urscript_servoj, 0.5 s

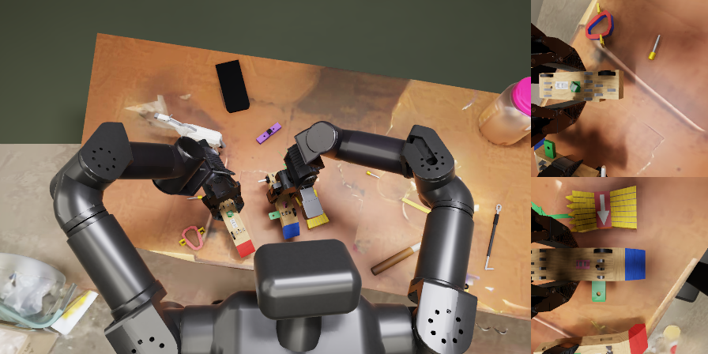R joints -87 -21 113 -81 27 -41 43, 374 -3 66, -8 20 -98, -30 93 22, 46. L joints -115 33 -148 -109 -166 9 41, 326 149 89, -23 -12 -97, 44 -90 0, 46. Camera 13 58 1315, 32 -1 -95, -1 -100 1
servoj([-1.5257, -0.3615, 1.9741, -1.4102, 0.4775, -0.7103, 0.7474]) # right
rq_move(141) # right
servoj([-1.9997, 0.5741, -2.5861, -1.8982, -2.9037, 0.1542, 0.7239]) # left
rq_move(141) # left

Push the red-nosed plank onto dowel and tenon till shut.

servoj([-1.5336, -0.2892, 1.9990, -1.4331, 0.4493, -0.6276, 0.8873]) # right
rq_move(255) # right
rq_move(254) # left
